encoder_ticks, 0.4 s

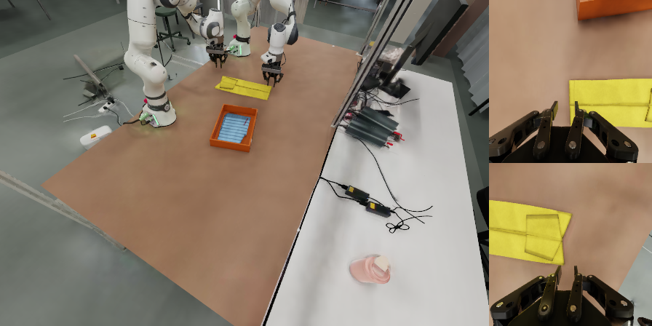R joints 79 18 6 -121 -1 141 154, 42 55 98, -3 1 -100, -92 -38 2, 32. L joints -16 41 -38 -94 32 123 15, 482 42 102, 0 2 -100, -98 -20 -1, 40. Camera 873 -1142 877, -24 53 -81, 88 48 5
2942,2258,2121,666,2038,3652,3799,32,1869,2519,1616,981,2410,3442,2214,40

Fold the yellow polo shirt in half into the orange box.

2934,2248,2121,669,2014,3633,3804,33,1872,2531,1611,997,2413,3435,2213,40
